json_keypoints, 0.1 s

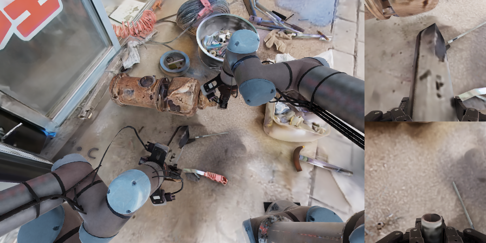R 440 -156 128, -2 1 -100, -97 22 2, 27. L 194 65 106, 36 -15 -92, -38 -93 0, 69. Camera 71 -3 757, 41 1 -91, 1 -100 -1
{"right": {"points": [441.9, -156.2, 247.6, 462.4, -160.9, 127.1, 416.8, -150.4, 128.1]}, "left": {"points": [150.8, 82.5, 216.2, 177.2, 23.3, 105.8, 210.9, 105.9, 105.5]}}

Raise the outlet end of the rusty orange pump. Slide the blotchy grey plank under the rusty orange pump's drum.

{"right": {"points": [443.7, -152.6, 254.7, 452.2, -154.6, 134.6, 432.6, -150.2, 134.9]}, "left": {"points": [150.8, 82.6, 216.1, 184.8, 41.9, 105.7, 203.3, 87.4, 105.6]}}
